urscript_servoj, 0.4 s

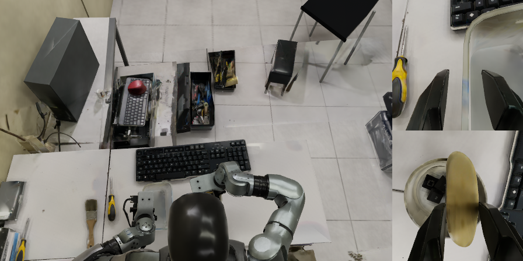R joints -77 -46 61 -26 18 64 62, 227 -36 124, -6 30 -95, 98 18 0, 31. L joints -11 69 -47 -37 -67 12 63, 221 193 57, 72 17 -68, 0 -97 -24, 33. Camera -33 19 1085, 45 -2 -89, -5 -100 0
servoj([-1.3389, -0.8021, 1.0597, -0.4533, 0.3056, 1.1225, 1.0836]) # right
rq_move(157) # right
servoj([-0.1850, 1.1992, -0.8181, -0.6392, -1.1773, 0.2159, 1.1028]) # left
rq_move(153) # left

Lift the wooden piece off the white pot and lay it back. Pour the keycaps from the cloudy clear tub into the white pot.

servoj([-1.3328, -0.8032, 1.0634, -0.4535, 0.3058, 1.1196, 1.0819]) # right
rq_move(117) # right
